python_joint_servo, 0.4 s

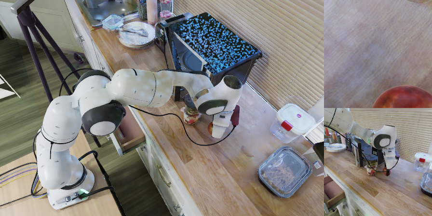R joints -10 27 -6 -93 2 122 76, 667 -178 71, 1 0 -100, -73 -69 -1, 75. Camera 178 -485 983, 30 49 -82, 85 -53 0
arm.servo_j([-0.172, 0.479, -0.098, -1.622, 0.039, 2.125, 1.325])
arm.gripper.move(0.075)

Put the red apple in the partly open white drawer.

arm.servo_j([-0.164, 0.371, -0.099, -1.505, 0.022, 1.896, 1.344])
arm.gripper.move(0.069)
